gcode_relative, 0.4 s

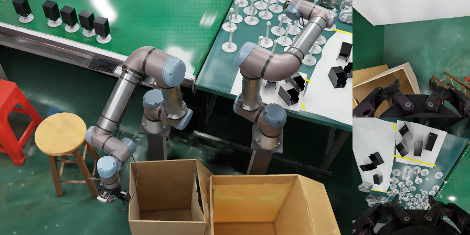R 540 -362 429, 49 -1 -87, 1 100 -1, 88. L -519 381 102, 0 0 -100, 22 97 0, 88. Camera -1241 -22 1756, 59 10 -80, 17 -99 0

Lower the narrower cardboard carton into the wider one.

T2 G91 G1 X71.3 Y-9.8 Z-74.4 A-0.1 B0.1 C13.9 S87.6
